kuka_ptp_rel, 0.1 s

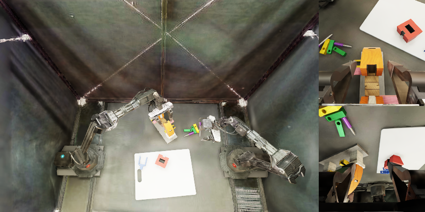R joints -55 -30 48 39 61 -76, 129 -233 171, -11 59 -80, -99 -10 7, 56. L joints 36 35 -32 -36 88 -87, 204 -25 164, -48 -34 -81, -57 82 -1, 56. Camera -210 14 1247, 44 1 -90, 1 -100 0

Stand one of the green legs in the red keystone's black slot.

R: PTP_REL {A1 -1.53, A2 3.74, A3 -1.87, A4 0.77, A5 2.54, A6 -5.88}
R: GRIP(57.4)
L: PTP_REL {A1 0.51, A2 -0.92, A3 -0.45, A4 1.09, A5 1.54, A6 1.04}
L: GRIP(57.4)
